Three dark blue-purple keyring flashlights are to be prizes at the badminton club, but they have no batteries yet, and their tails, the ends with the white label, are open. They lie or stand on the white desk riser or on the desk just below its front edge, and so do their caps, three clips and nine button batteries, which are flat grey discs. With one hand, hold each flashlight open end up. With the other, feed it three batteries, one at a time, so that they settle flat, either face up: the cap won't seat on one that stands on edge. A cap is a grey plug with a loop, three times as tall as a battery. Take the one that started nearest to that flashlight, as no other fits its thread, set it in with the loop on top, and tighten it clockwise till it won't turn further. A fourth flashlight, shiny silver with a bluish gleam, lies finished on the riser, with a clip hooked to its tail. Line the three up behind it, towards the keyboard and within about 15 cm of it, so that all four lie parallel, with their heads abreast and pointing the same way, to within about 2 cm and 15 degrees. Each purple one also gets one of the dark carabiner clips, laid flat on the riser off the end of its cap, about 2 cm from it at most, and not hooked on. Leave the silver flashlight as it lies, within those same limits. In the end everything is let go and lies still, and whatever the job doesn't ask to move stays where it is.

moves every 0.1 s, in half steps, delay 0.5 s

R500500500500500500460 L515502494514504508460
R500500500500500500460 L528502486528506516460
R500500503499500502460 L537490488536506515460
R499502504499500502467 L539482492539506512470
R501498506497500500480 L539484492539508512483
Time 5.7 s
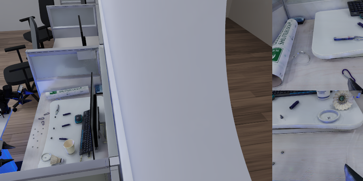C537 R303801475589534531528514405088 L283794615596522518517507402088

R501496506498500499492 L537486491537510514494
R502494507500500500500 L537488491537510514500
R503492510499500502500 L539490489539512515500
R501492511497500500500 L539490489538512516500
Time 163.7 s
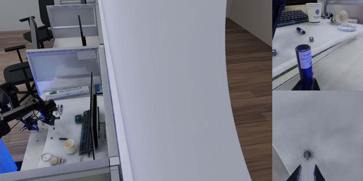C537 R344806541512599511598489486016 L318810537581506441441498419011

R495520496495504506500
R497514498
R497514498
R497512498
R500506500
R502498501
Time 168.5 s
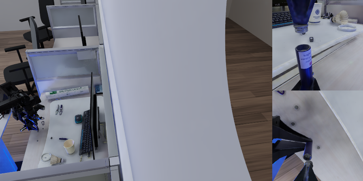C537 R316794536502600507590502456003 L318810537581506441441498419011

hold
R499506502
R500518503
R500522503
R500522503
R502520501
R503514502
R502510501
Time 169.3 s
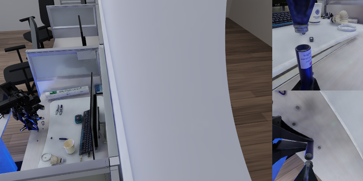C537 R316795537502600507590502456003 L318810537581506441441498419011

R502508501498512499498 L498494499
R502508501498524499498 L498494499
R500508500498534499498 L500494497
R500510500498540499498 L500492497
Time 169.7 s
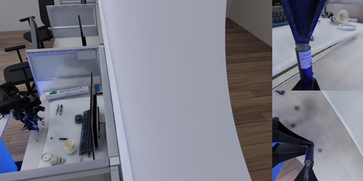C537 R316798537502600508590502456003 L318811538581507442442499419011

R503510500498544499498 L500492497
R502510501498546499498 L501494498
R502510501500546500498 L500494497
R502510501500544500498 L500492497
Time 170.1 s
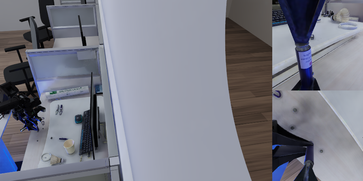C537 R316798537503600508584502445003 L318811538581508442442498419011

R501510498497544500498 L500494497
R501510498497544500498 L500494497
R500510500497546500498 L500494497
R502512501497546500498
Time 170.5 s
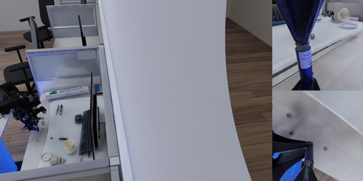C537 R316798537506600506565501424003 L318812538581508442442498419011

R502514501497544500498
R502512501497544500498
R502512501497544500498
R502514501497544500498
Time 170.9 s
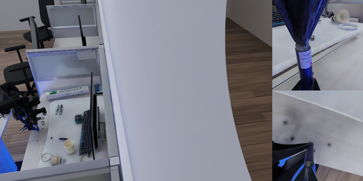C537 R316798537508600505542501409003 L318811538581507442442498419011

R502514501497546500498
R502514501497546500498
R502514501497544500498
R502514501497544500498
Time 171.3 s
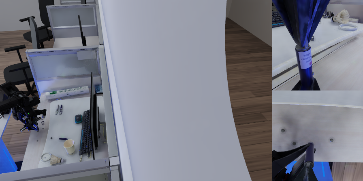C537 R316798538509600502515501401003 L318811538581506442442498419011

R502514501499544502498
R502514501497546500498
R502514501497546500498
R502516501497544500498
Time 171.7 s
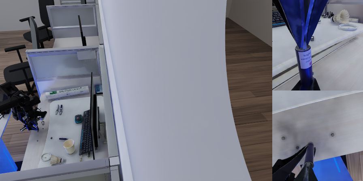C537 R317799538509600499487500401003 L318811538581507442442498419011

R502516501497544500498
R502514501497544500498
R502514501497546500498
R502514501497546500498
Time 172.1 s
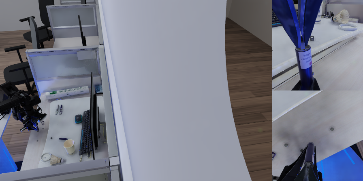C537 R317799538508600496459500409003 L318811538581507442442498419011

R502512501496544502498
R502514501496544502498
R502516501497544500498
R502516501499546502498
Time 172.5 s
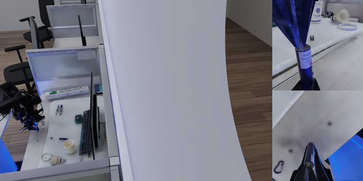C537 R317799538507600494436500423003 L318811538581507442442498419011

R503516502503546500498
R500500500500500500498
R500500500500500500498 L504498505
L504498505
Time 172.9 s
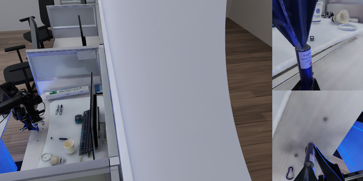C537 R317799538505600492417500444003 L318811537581507442442498419011

R500506500 L502502504
R500506500 L502502504
R501506498499502502515 L502502504
R501506498499502502515 L502504504
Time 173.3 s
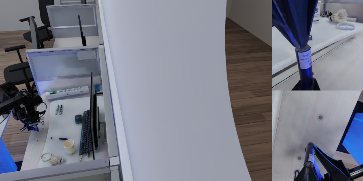C537 R317798537504600491412499453003 L317811537581506441441498419011

R501506498497502500510 L500506503
R501506496 L500510503
R501504496 L499516502504498505490
R502502497 L499516502504498505490
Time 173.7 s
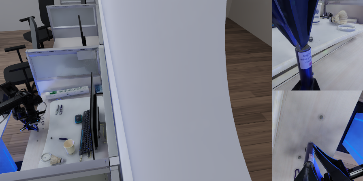C537 R317798537504600491411500454006 L318810537581506441441498419011

L499512502
R501484498 L499510502
R500466500 L499506502
R519470489502488494508 L500504500
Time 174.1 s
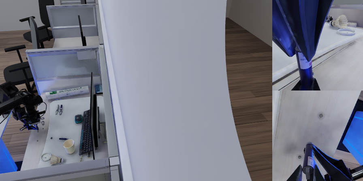C537 R317799538503600491411499455016 L318809537581504441441498419011

R537484478504476491508
R558492474502464491500 L508484516515500507490
R571490474502460491500 L517464533530500513490
R569498470496456495500 L525454547538500516490
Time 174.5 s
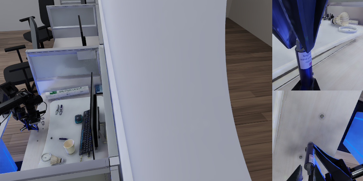C537 R318796538505600492411500455016 L318810538581505442442498418012

R565510471494456495500 L522470550543500520490
R563514470494456495500 L521488554545504524490
R566512473494456495500 L522496560545506524490
R569512472495456494500 L524506564545506524490
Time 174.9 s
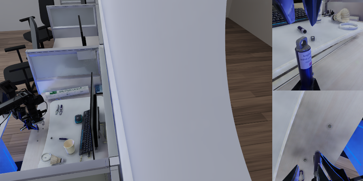C537 R326794533510599494420504440023 L319805540581512443443503418012

R566514470495456494500 L524512564543508523490
R568510471496456492500 L523512565541510522490
R568510474494454491500 L523508565539512522490
R568512474494456491500 L526504565539512522490
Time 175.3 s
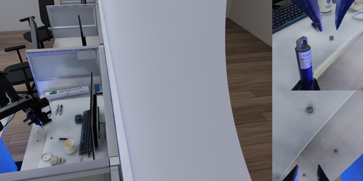C537 R339796527513599494438503421023 L325799551579536450441517421012

R568514474494456491500 L524508564539514525490
R561518479494460491500 L520512566538514526490
R553520483496464492500 L520510566538516526490
R540520490495470494500 L522508567535516527490
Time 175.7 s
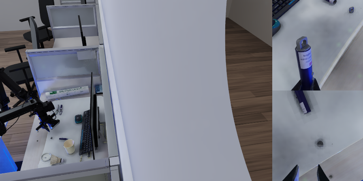C537 R351799521518598495461502408023 L331799564571558459435529429012

R530518498496476495500 L520508569535516527490
R518510503500486497500 L519508570535516530490
R510502503502494497500 L518508569535518530490
R505498504 L516506571532518530490
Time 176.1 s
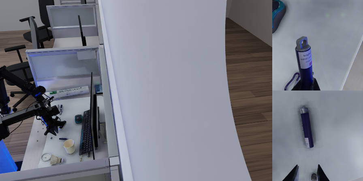C537 R362803516523597496484500401023 L338800576558576470426534443012

R505496504 L516506571531518532490
R505490504 L513516568530520533490
R504490505 L508522562527518533490
R502492504 L497518540519512525490
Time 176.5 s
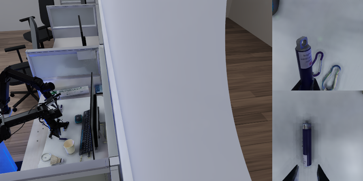C537 R365807515524597497493498400023 L345800589542589483415532458012

R502494501 L492520530514510521490
L499520524514510518490
L499524524511510519490
L491518518508506516490
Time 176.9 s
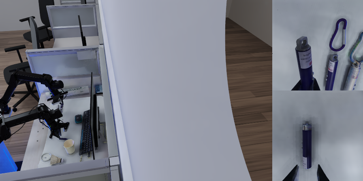C537 R365807515524597497494499400023 L351803601525597497407523473012

L489514511504502511490
L490512507502500507490
L492512504
L493512502501500506490
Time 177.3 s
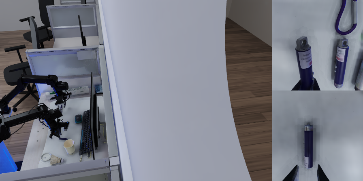C537 R365806516525597498494499400023 L353808605515599504403515481012

L496508502
L495510504
L493510502
L496504502
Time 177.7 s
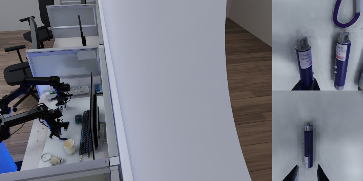C537 R365806516525597498494500400023 L352811607510599506402511483012

L498500503
L496500502
L496498502
L496500502
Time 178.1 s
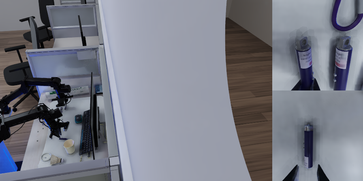C537 R365806516525597498494500400023 L352813607509599506402510483012

L496500502
L496498502
L496500502
L496500502
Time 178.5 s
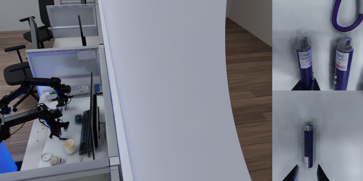C537 R365806516525597498494500400023 L352813607510599506402510483012

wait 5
L497500500500500500514
L498500499500500500512
L501498498500500500508
hold
L506500499
L506502499
R509520502500504500500 L503482500
R519540502500508500500 L500464497
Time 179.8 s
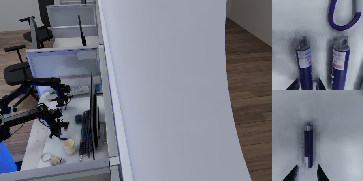C537 R365806516525597498494500400023 L351813607508600506402509483022

R516546499500506500500 L477460487500502500500
R507544498 L456466479498504503500
R503526500 L447474467499508502500
R504508501 L446482459497508500500
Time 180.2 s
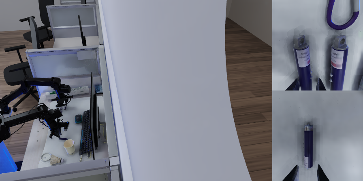C537 R366806516525597498494500400023 L351813607509599506402510483022

R502508501 L448492460497506500500
R500506500 L446496461497506500500
R500506500 L444496462496506499500
R500506500 L446494461496506499500
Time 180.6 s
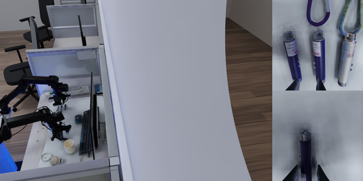C537 R367814515524597498492500400023 L344807604506600506401507485022

R500506500 L445496460497506500500
R500506500 L442500461496504502500
R500506500 L444500462496504502500
R500506500 L453516466496504502500
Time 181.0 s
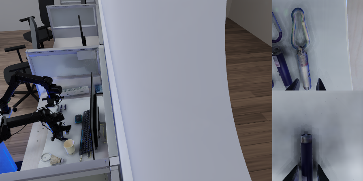C537 R367814515525597498492500400023 L331807597503600504401503490022

R500504500 L462528471497504500500
R500504500 L468532476497504500500
R500504500 L482518484
R500504500 L491514488497502498500
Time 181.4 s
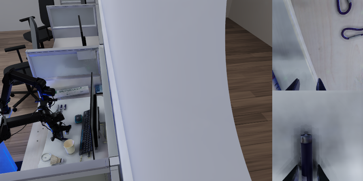C537 R367814515525597498491500400023 L320808590500600503400501494022

L493516490
L493518490497502500500
L494514491
L496510492
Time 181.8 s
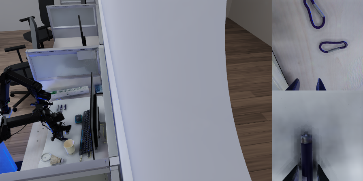C537 R368814515526597498491500400023 L312813586499600502400499497022

L496510492
L496510492497502500500
L494512491
L493512492
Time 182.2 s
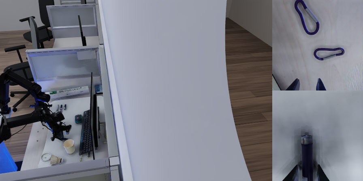C537 R368814515526597498491500400023 L311817585499600501400499498022

L498508493
L501502496
L501500496
L499500494
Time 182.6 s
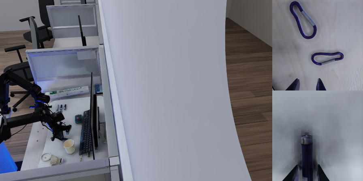C537 R368814515526597498491500400023 L310819585498600501400498498022

L498500496
L498500496
L500500497
hold
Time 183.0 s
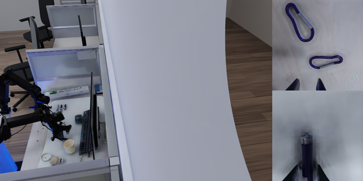C537 R368814515526597498491500400023 L310820585499600501400499498022

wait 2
R498500499499500502477
R498500499499500502477
R498502493497502500488
R498502496499502502489
R498500496499500502489
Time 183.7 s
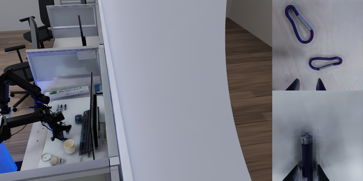C537 R368814515526597498491500400023 L310820584498600500400498499022

R498500496
R498500496
R498488496 L500514500500498500489
R498476499 L500530500500496500489
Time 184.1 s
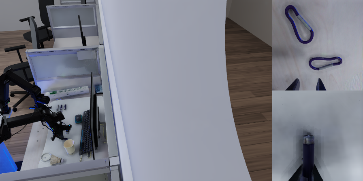C537 R368814516526597498491500400012 L310820584498600500400498499022

R497458508501484498490 L498538499500496500494
R498440516504470495490 L500536500
R494436531506460495490 L500528500
R486438542505458496490 L500524500
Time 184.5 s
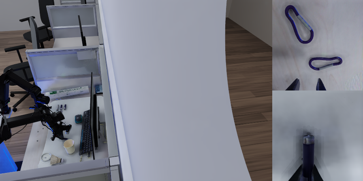C537 R367814516525597497491499400012 L310821584499600500400499499017

R474456551504456498490 L500514500
R466474554504456498490 L500508500
R469480557507456498490 L499504502
R478468561510456493490 L499504502
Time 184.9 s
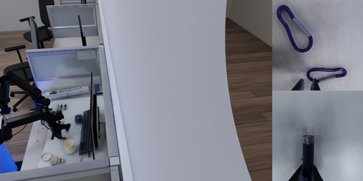C537 R365808516522598499504498400012 L309827584499600500400499497012

R479468560509456492490 L499504502
R475472559509456492490 L499504502
R474472561510456493490
R475470562510456493490
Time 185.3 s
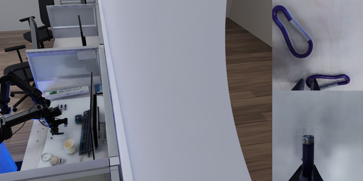C537 R358807524517599503531498405012 L310828584499600500400499497012

R475472562510458493490
R472476559510458493490
R471492558510456493490
R476496555512458491490
